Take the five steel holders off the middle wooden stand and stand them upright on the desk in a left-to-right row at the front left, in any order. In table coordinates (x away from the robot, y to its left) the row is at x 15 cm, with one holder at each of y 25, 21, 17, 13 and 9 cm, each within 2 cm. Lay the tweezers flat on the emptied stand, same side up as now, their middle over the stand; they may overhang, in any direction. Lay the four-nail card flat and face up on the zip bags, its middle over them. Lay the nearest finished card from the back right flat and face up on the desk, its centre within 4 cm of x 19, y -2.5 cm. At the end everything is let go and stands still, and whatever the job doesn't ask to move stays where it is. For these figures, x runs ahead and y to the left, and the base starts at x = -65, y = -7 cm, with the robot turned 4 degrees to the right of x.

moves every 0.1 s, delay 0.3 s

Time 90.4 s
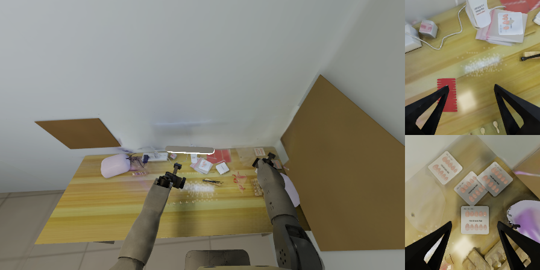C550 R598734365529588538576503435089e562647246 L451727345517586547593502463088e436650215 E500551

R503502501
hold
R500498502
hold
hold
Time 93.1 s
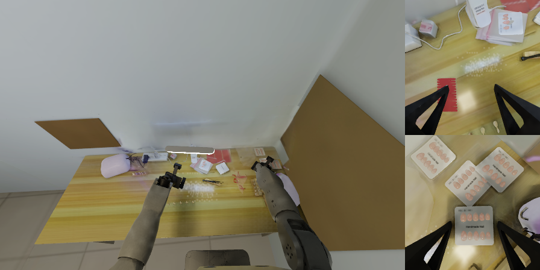C550 R600744365531587538574503433089e567645250 L451727345517586547593502463088e436650215 E500551

R498503498
R497504497
R497504498500500500470
R497504498500500500470
R498503497499500500481
R498503496499500500488
R498504497499500500488
R498503497499500500488
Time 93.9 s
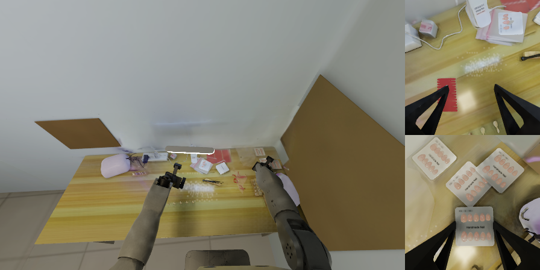C550 R600744365532587539574503433072e567645250 L451727345517586547593502463088e436650215 E500551

R498493497
R499483498
R500475499
R500473502
R501482501e504503491
R500493500e505502495
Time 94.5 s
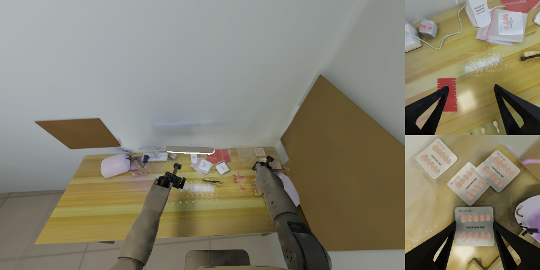C550 R599740364532587538574502433072e567646247 L451727345517586547593502463088e436650215 E500551

R502500498
R504501498
R504500499
R502499500
hold
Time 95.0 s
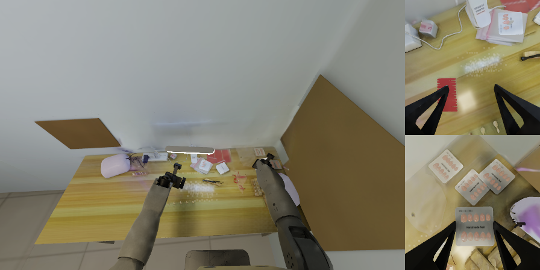C550 R598735365531587538575503433072e567647244 L451727345517586547593502463088e436650215 E500551

hold
hold
R493494497
R485488494
R476490491500492501490
R470497490500484502490
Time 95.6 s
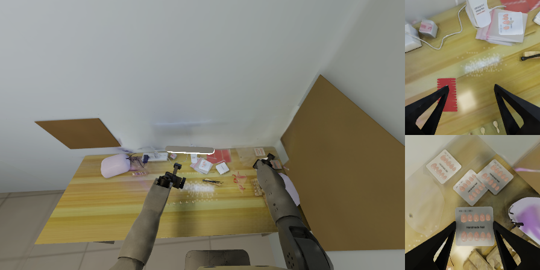C550 R599734365532587538574502433072e567648243 L451727345517586547593502463088e436650215 E500551

R472502487500481501490
R481503485499481499490
R483502486499481498490
R481501488500480498490
R477500488500480499490e529501483
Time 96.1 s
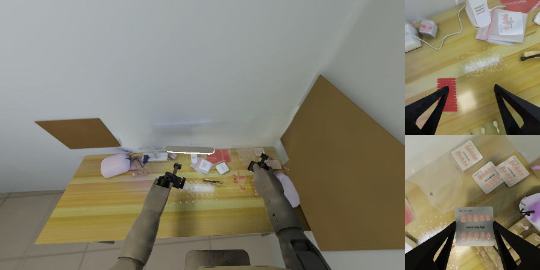C550 R586731361522587544586504450072e568650234 L451727345517586547593502463088e436650215 E500551

R478500488499480500490e532500486
R482501488499481499490
R483501489500481499490
R481500490500481499490
R478500489500480499490
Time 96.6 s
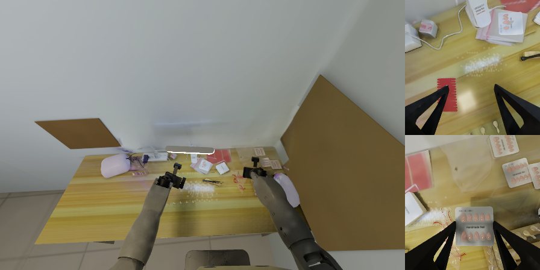C550 R573732355506587548598503483072e580651226 L451727345517586547593502463088e436650215 E500551

R479500489500480499490
R479499490500480499490
R481498492500481499490e531490510
R480496495500481499490e530489514
R481495496500481500490
